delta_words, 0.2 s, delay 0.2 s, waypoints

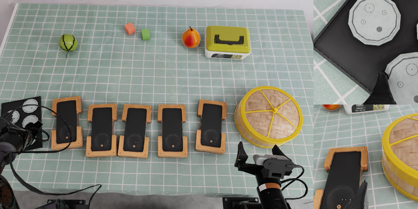R 312 720 174, 7 41 91, 100 4 -9, 100. L -456 833 239, -33 90 28, 64 0 76, 53. Camera 872, 1 91 40, 100 -1 0

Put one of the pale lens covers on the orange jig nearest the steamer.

R right 32 up 26 away 44 tipnear 15 cw 7 tipleft 1 close 41 L right 52 up 26 near 1 cw 9 close 13
